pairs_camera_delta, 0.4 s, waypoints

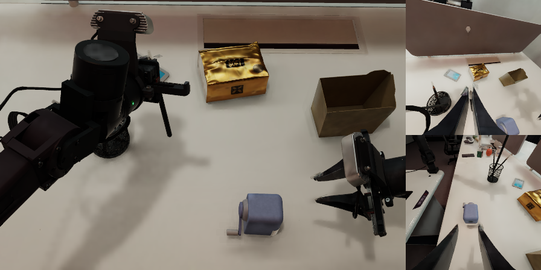R 194 87 769, -88 22 42, 3 -86 51, 33. L -79 -107 710, 29 -50 81, 96 14 -26, 9. Camera 866, 3 -50 -87

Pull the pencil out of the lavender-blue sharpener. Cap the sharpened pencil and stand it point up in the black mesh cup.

R: position x=+0 y=+0 z=+0 grip=+1 | L: position x=-34 y=-10 z=+16 rotation rx=+8.7 ry=-14.7 rz=+24.4 grip=-9
